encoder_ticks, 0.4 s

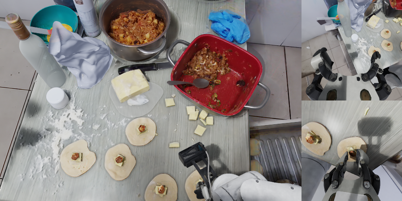R joints 23 -33 -15 -139 10 47 68, 280 -137 35, 20 15 -97, 56 -83 -1, 25. L joints 113 -29 -162 -118 -8 -18 -80, 355 440 260, 75 -31 -58, -40 -92 -3, 120. Camera 189 8 815, 39 5 -92, 12 -99 0
2311,1672,1881,467,2158,2585,2817,25,3336,1713,202,704,1958,1840,1139,120

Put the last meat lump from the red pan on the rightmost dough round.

2393,1721,1937,480,2199,2530,2905,29,3336,1713,202,704,1958,1840,1139,120
